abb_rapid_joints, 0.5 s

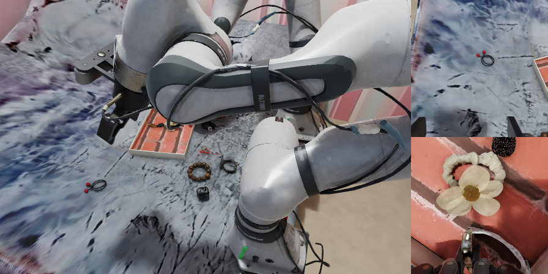R joints 9 19 7 -140 -3 158 -33, 455 -165 35, -2 2 -100, 78 -62 -3, 13. L joints 7 -63 5 -164 -1 128 10, 346 359 388, 46 -1 -89, 1 -100 1, 89. Camera -21 701 767, 30 -69 -66, -91 -40 0
T_ROB_R: MoveAbsJ [9.0,18.8,6.9,-140.5,-3.5,157.9,-33.4], vmax, fine, tool0;
T_ROB_R: g_MoveTo 13.2;
T_ROB_L: MoveAbsJ [7.1,-63.2,4.7,-164.2,-1.3,127.6,9.7], vmax, fine, tool0;
T_ROB_L: g_MoveTo 88.6;

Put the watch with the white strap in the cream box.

T_ROB_R: MoveAbsJ [10.7,19.8,5.8,-140.3,-5.3,159.3,-30.7], vmax, fine, tool0;
T_ROB_R: g_MoveTo 33.4;
